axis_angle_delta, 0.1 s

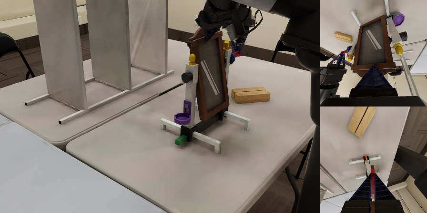R 382 -201 242, -25 21 -94, -97 -1 25, 9. L 380 9 334, 42 -26 -87, 38 92 -9, 0. Camera -206 912 640, 58 -68 -45, -76 -65 0

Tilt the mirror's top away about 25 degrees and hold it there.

right position: 0.1 -0.1 0.1; rotation: -0.12 0.97 -0.21 2.3; gripper: 0.0
left position: 0.5 0.0 -0.1; rotation: -0.52 0.82 0.24 0.2
